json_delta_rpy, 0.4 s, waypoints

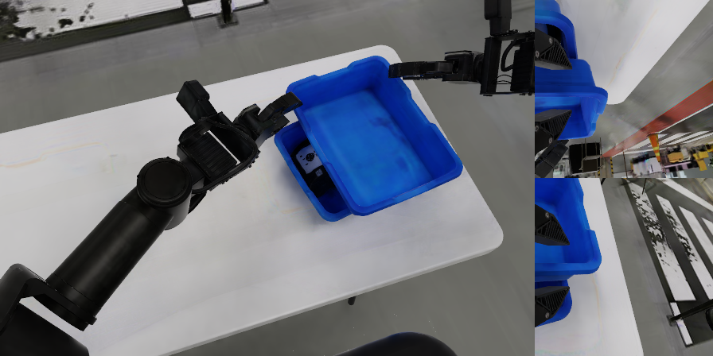R 612 -432 167, 64 46 -61, 11 -84 -53, 47. L 592 -182 162, 49 -74 -46, 5 -51 86, 46. Camera 129 8 826, 44 -14 -89, -30 -95 0

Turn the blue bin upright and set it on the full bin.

{"right": {"position": {"x": -42.6, "y": -37.0, "z": 39.3}, "rotation": {"roll": 0.0, "pitch": 0.3, "yaw": 0.0}, "grip": 0.77}, "left": {"position": {"x": -35.3, "y": 53.6, "z": 31.5}, "rotation": {"roll": -0.3, "pitch": 0.7, "yaw": 0.1}, "grip": 0.78}}
